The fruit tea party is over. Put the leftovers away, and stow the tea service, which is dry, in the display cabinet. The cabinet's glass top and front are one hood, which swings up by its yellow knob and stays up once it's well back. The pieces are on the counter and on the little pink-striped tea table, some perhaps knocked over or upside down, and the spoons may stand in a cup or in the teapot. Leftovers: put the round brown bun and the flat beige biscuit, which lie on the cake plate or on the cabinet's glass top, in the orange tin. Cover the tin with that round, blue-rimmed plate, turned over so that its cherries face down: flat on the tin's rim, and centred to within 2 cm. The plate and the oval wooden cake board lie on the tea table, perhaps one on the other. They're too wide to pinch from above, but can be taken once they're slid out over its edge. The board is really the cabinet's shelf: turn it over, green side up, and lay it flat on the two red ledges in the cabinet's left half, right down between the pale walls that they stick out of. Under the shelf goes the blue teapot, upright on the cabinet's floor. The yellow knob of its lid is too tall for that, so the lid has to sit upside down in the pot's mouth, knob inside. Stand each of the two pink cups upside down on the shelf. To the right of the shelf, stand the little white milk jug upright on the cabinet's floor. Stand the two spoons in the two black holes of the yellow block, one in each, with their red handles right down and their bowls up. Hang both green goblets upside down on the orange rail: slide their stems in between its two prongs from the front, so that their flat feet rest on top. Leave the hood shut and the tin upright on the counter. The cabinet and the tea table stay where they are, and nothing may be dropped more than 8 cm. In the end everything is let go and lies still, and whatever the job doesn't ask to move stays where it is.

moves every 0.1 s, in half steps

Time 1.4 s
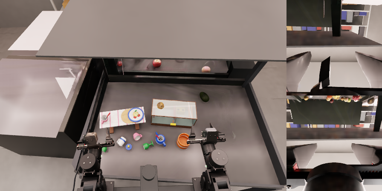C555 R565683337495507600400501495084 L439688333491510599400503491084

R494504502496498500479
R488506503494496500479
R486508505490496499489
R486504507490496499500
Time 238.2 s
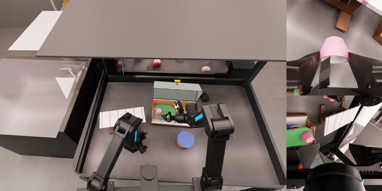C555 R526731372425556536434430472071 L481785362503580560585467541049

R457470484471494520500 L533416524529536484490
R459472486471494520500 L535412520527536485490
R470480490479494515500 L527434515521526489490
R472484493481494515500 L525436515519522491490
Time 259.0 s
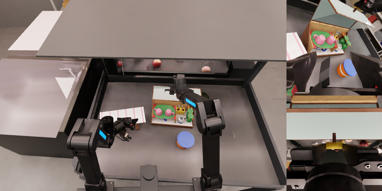C555 R550718415507570571401500510038 L481719363569537562569441459062

R491520437
R490528431
R491526439
R491532441
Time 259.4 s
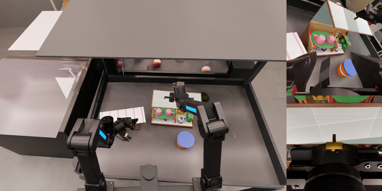C555 R549722404507570571401500510038 L481719363569537562569441459062

R491540437
R493538444
R493544448
R491552447
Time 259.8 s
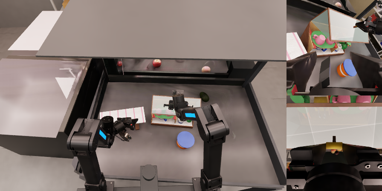C555 R548729393507570571401500510038 L481719363569537562569441459062

R493550452
R494554458
R494556464
R495542476
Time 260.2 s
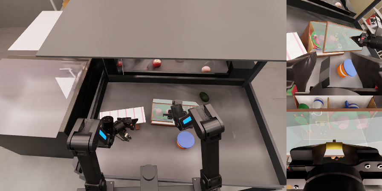C555 R547742384507573568401500510038 L481719363569537562569441459062

R495542482506498500490
R495548482506500500490
R495544486
R497546490506500500490
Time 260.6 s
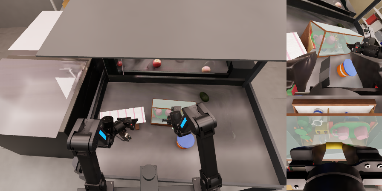C555 R546752380507573569401500510038 L481719363569537562569441459062

R494556492
R494550494
R496548498
R496548502
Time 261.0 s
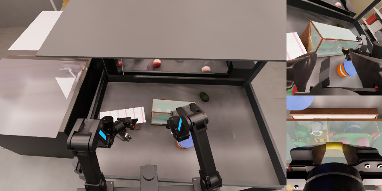C555 R546764378507572569401500510038 L481719363569537562569441459062

R496544502
R498524502
R500518504
R500520504
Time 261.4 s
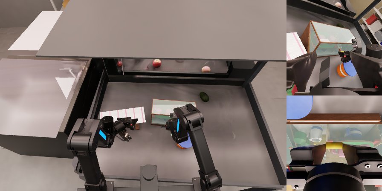C555 R546770379507571570401500510038 L481719363569537562569441459062

R500520504
R500514504
R502512504
R500504502
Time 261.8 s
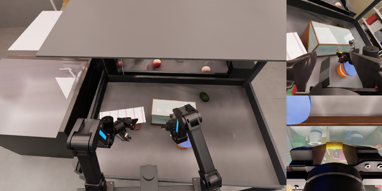C555 R546774380507571570401500510038 L481719363569537562569441459062

R500504502
R500508502
R502512504
R500506502
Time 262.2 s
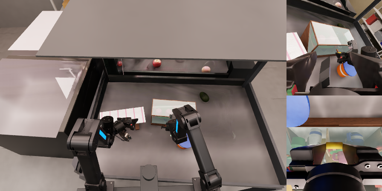C555 R546776380507571570401500510038 L481719363569537562569441459062

hold
hold
hold
hold
R500502500500500500523
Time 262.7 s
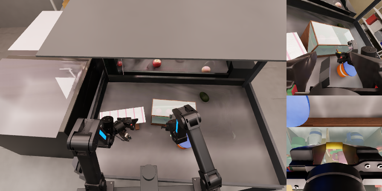C555 R546776380507571570401500510040 L481719363569537562569441459062

R500502500500500500523
R500500498500500500516
hold
hold
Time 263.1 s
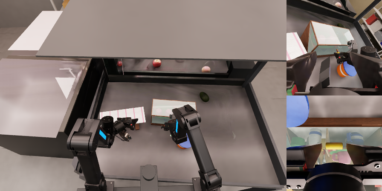C555 R546776381507571570400500510059 L481719363569537562569441459062

hold
hold
hold
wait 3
R498492496 L500500500502500500521
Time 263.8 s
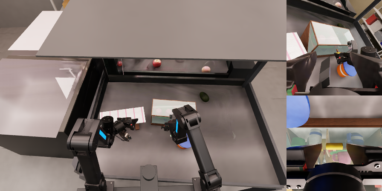C555 R546776380507571570400500510059 L481719363569537562569441459067

R497488490 L500500500502500500521
R497480482500500500524 L500500500500500500512
R499478478500500500524
R499480484502502500514
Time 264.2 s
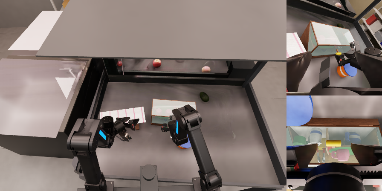C555 R545772376506571570400500508082 L481719363569537562569441459083

R499484486
R501486488
R503486490
R503488490
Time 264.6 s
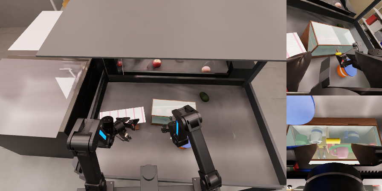C555 R545770374506571570400500508083 L481719363569537562569441459083

R503490490
R502490492
R502490494
R500494496
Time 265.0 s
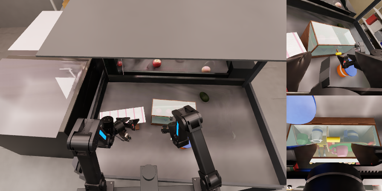C555 R545768372506571570400500508083 L481719363569537562569441459083

hold
hold
R504500500
R504500500
hold
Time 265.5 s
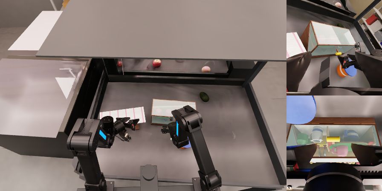C555 R545768372506571570400500509083 L481719363569537562569441459083

hold
hold
hold
hold
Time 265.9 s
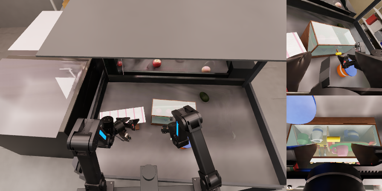C555 R545768372506571571400500509083 L481719363569537562569441459083

hold
hold
hold
hold
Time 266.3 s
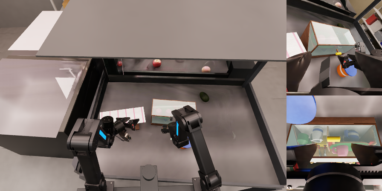C555 R545768372507571571400500509083 L481719363569537562569441459083

hold
hold
hold
hold
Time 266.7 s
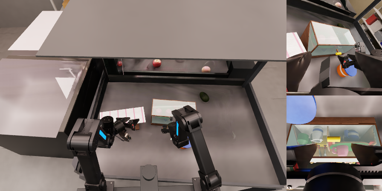C555 R545768372507571571400500509083 L481719363569537562569441459083

done
